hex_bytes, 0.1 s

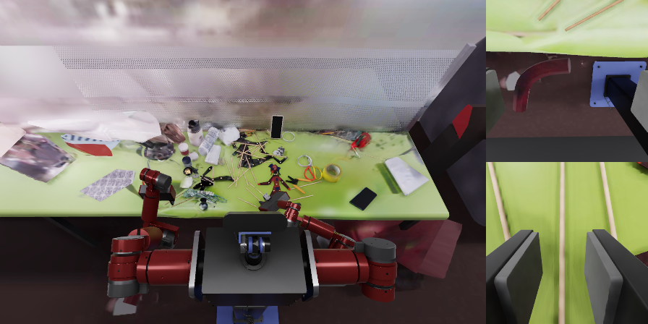R 118 1278 625, -43 77 47, 73 0 68, 25. L -401 1175 570, 2 100 3, 100 -2 0, 78. Camera 1314, 0 82 57, 100 0 0

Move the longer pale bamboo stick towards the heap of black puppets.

7EB7DC82080C801809AFA80080080080080080000D
